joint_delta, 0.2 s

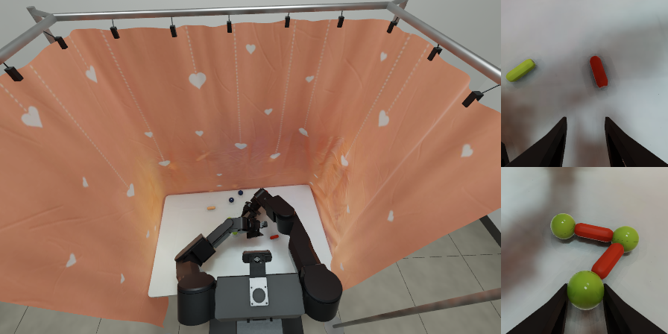R joints -66 -7 96 -18 27 62 -75, 472 52 29, -48 66 -58, 79 61 4, 33. L joints 34 -19 -53 91 37 -41 -57, 372 -44 65, 9 -63 -77, -99 0 -12, 38. Camera -117 26 1252, 63 -2 -78, -3 -100 -1

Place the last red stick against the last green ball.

R499496507507502497496490 L477532502521499564473499
